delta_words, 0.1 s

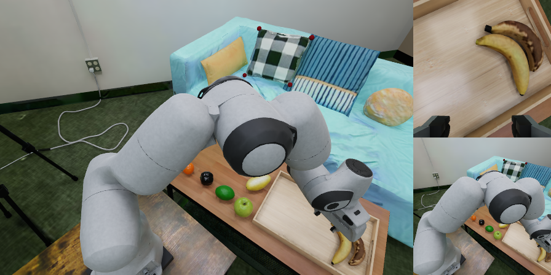R 433 754 331, 5 100 -9, 46 -10 -88, 56. Camera 901, 1 72 70, 100 -2 0

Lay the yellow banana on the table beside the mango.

R right 57 down 18 near 58 tipaway 4 ccw 1 tipleft 3
